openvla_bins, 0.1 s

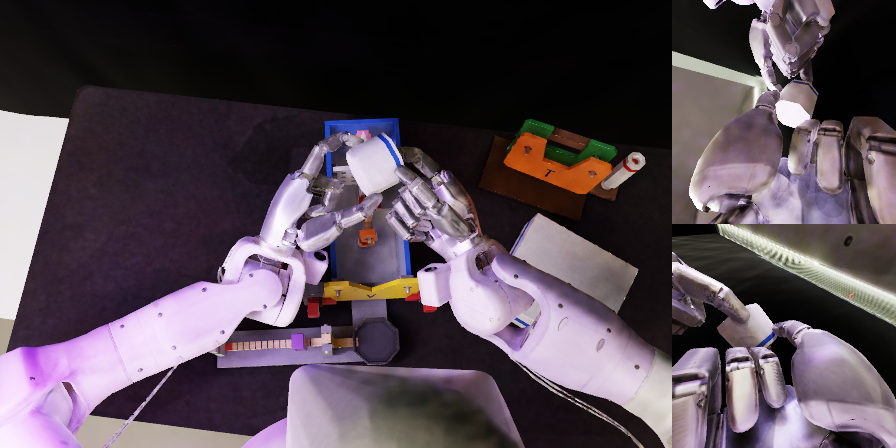R 76 -73 739, -74 -40 -53, 27 55 -79, 2, tips -50 -90 189, -44 -95 189, -28 -77 100, -9 -79 93, 10 -87 83. L 38 -63 772, 95 -31 -10, -29 -94 16, 61, tips -58 62 199, -58 136 200, -23 75 103, -3 77 97, 16 85 87. Camera 1045, 0 -29 -96

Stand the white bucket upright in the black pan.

128 128 128 128 128 128 0 128 128 128 128 128 128 128 128 128 128 128 128 128 128 128 128 128 128 128 128 128 135 128 128 128 128 128 128 128 128 128 128 128 128 128 128 128
